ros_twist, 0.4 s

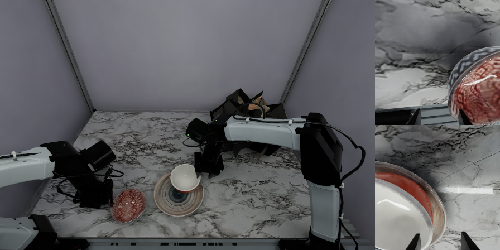R 232 -71 84, -4 14 -99, -2 -99 -14, 42. L 121 265 76, -3 -16 -99, 7 -99 16, 41. Camera -166 5 668, 77 -2 -64, 0 -100 2

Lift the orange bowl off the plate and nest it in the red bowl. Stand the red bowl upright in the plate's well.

right_twist: {linear: {x: -0.001, y: 0.006, z: -0.037}, angular: {x: 0.00, y: 0.00, z: 0.01}}
right_gripper: {position: 0.040}
left_twist: {linear: {x: 0.002, y: -0.007, z: -0.039}, angular: {x: 0.01, y: 0.00, z: 0.00}}
left_gripper: {position: 0.041}
